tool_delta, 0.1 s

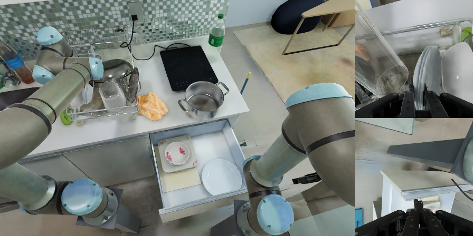R 550 906 258, -53 85 3, -81 -50 -32, 0. L -414 745 682, 8 98 20, -100 8 -2, 14. Camera 949, 2 84 55, 100 -2 0

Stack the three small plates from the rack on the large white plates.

R500500500500500500501 L496480459500500500486
